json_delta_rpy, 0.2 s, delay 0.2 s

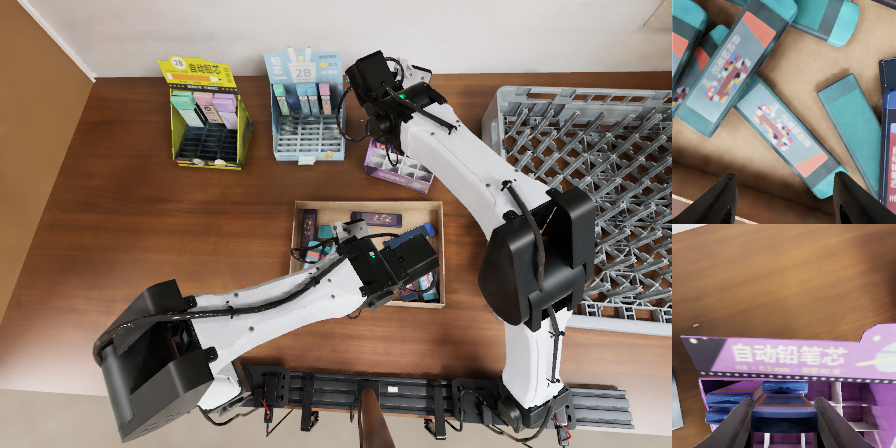R 489 -51 161, 61 -19 -77, -32 -95 -2, 30. L 207 26 81, 32 12 -94, 32 -95 -1, 45. Camera 40 10 750, 37 9 -93, 5 -100 -7

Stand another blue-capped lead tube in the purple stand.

{"right": {"position": {"x": -0.1, "y": 0.4, "z": 0.1}, "grip": 0.22}, "left": {"grip": 0.47}}
